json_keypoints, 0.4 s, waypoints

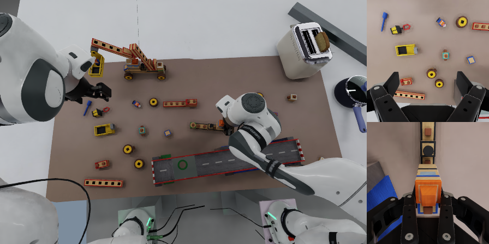R 494 -81 111, 2 1 -100, 99 -12 2, 32. L 549 434 371, 2 3 -100, 5 -100 -2, 87. Camera 324 140 934, 23 -2 -97, -5 -100 1
{"right": {"points": [491.7, -81.6, 231.5, 468.2, -77.6, 111.0, 519.7, -84.0, 111.9]}, "left": {"points": [545.8, 431.2, 491.1, 551.2, 380.8, 369.9, 546.2, 487.8, 372.5]}}

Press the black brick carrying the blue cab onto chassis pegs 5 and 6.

{"right": {"points": [496.7, -76.1, 215.8, 487.1, -74.8, 95.8, 507.0, -77.4, 95.9]}}
